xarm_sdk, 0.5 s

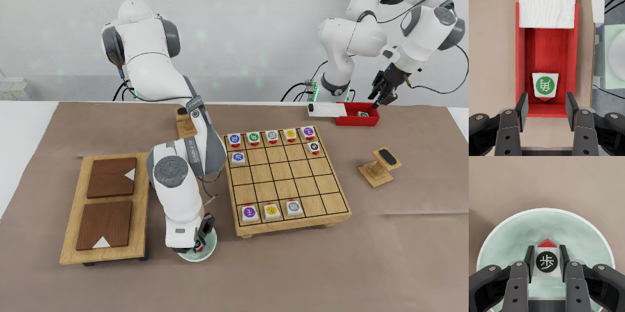R 751 -144 27, 9 9 -99, 67 -74 -1, 30. L 227 477 92, 0 -21 -98, -100 0 0, 44. Camera 1052 -54 873, -59 1 -81, 0 100 2
right.set_servo_cartesian([750.9, -143.9, 26.8, -179.7, -7.4, 42.4])
right.set_gripper_position(296)
left.set_servo_cartesian([227.2, 476.9, 92.0, 179.8, -12.3, -89.8])
left.set_gripper_position(423)

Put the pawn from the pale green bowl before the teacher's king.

right.set_servo_cartesian([747.0, -148.3, 66.6, -179.7, -7.5, 42.4])
right.set_gripper_position(1)
left.set_servo_cartesian([227.3, 477.0, 92.2, 179.7, -12.3, -89.8])
left.set_gripper_position(430)
